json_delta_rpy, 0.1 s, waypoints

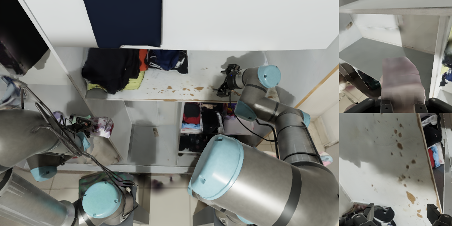R 527 -196 110, 55 33 -77, -83 34 -44, 88. L 339 394 -31, 56 -63 -53, 56 -19 81, 29. Camera -87 20 842, 51 1 -86, 3 -100 0

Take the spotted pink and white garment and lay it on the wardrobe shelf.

{"right": {"position": {"x": 0.1, "y": -0.1, "z": 0.0}, "rotation": {"roll": -0.1, "pitch": -0.2, "yaw": 0.0}}, "left": {"position": {"x": -43.9, "y": 66.9, "z": -31.3}, "rotation": {"roll": -6.1, "pitch": 1.9, "yaw": 10.3}, "grip": 0.00}}
